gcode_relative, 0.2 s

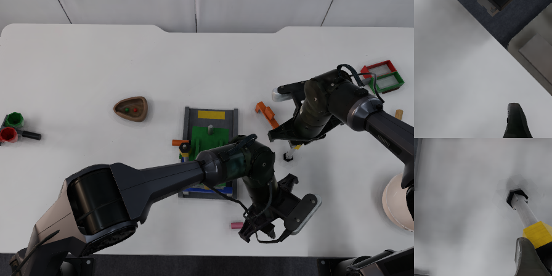R 289 -214 141, -2 -2 -100, 23 -97 1, 25. L 100 -150 130, -38 -34 -86, -73 68 5, 40. Camera -1 1 858, 38 0 -92, -1 -100 0

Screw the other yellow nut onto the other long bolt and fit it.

T1 G91 G1 X-3.5 Y11.7 Z6.4 A0.0 B-0.1 C6.9 S0.0
T2 G91 G1 X-8.2 Y5.3 Z18.5 A-1.9 B4.8 C6.0 S40.5
